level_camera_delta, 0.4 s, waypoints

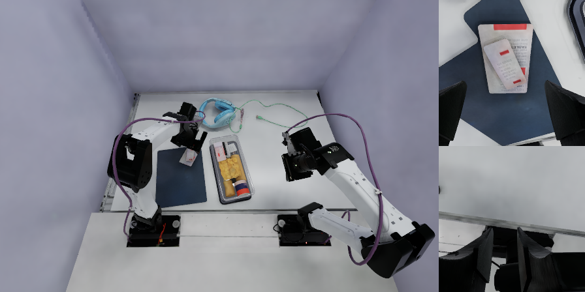R 280 694 269, -6 96 29, 98 0 22, 29. L -147 783 454, 10 96 26, 93 0 -38, 95. Camera 846, 0 86 51, 100 0 0

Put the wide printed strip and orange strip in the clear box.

R500500500500500500499 L502551501489499504501
